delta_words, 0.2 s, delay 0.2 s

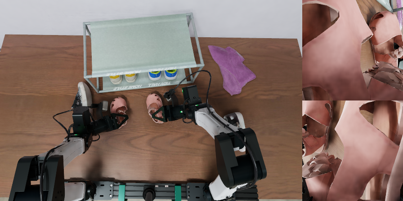R 41 803 171, -82 57 1, 55 80 26, 60. L -126 806 154, 76 50 41, 56 -83 -3, 73. Camera 848, 1 96 28, 100 -1 0

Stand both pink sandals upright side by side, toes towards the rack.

R right 8 up 2 near 3 ccw 2 tipleft 1 open 14 L left 19 up 16 near 7 tipaway 5 cw 1 tipleft 2 open 5
